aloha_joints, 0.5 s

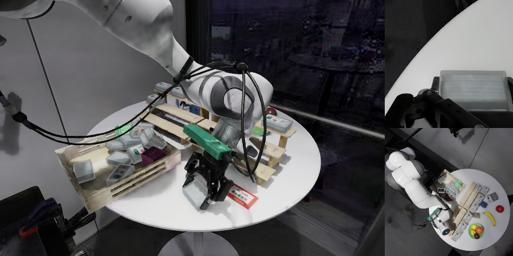R joints -13 40 -8 -95 0 101 -9, 479 -192 14, -57 12 -82, 18 98 2, 77. Camera 200 -490 453, 60 64 -49, 73 -69 -1
[-0.225, 0.700, -0.137, -1.665, 0.001, 1.761, -0.162, 0.91]

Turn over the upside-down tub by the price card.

[-0.411, 0.254, -0.011, -2.406, 0.566, 2.661, -0.730, 0.44]
